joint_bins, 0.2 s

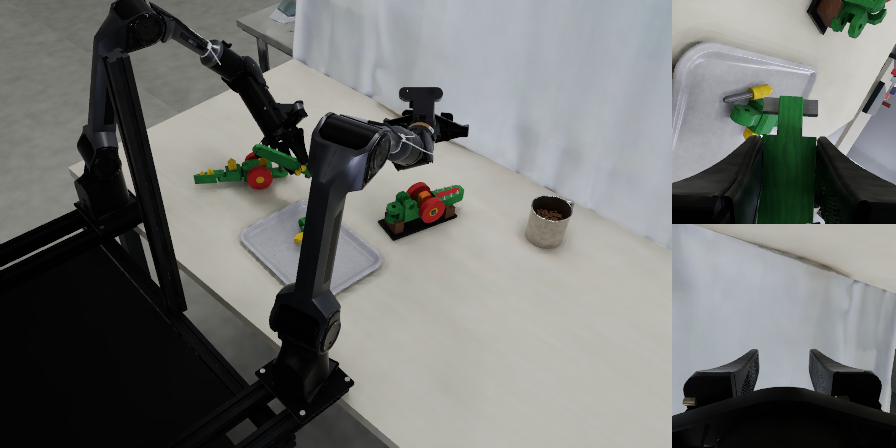R joints -2 110 -66 -32 -26 21, 520 -116 207, 84 45 -30, -50 86 -8, 46. L joints -13 110 -59 -69 60 18, 299 47 124, -8 -82 -57, 31 -57 77, 33. Camera -424 -796 967, 52 52 -68, 71 -70 0

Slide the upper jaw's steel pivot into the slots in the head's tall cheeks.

135 128 131 94 103 127 117 144 125 142 106 126 93 0
